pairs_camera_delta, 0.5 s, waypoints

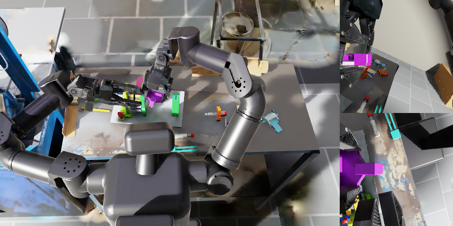R -63 -63 1230, -19 64 75, -95 -31 3, 63. L -118 -58 1174, 96 19 20, -27 80 53, 43. Camera 1276, 0 -52 -85

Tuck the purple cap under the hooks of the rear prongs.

R: position x=-13 y=+0 z=-9 rotation rx=-0.1 ry=-0.4 rz=+0.4 grip=-15 | L: position x=+0 y=+0 z=+0 rotation rx=-0.1 ry=+0.0 rz=+0.0 grip=+1
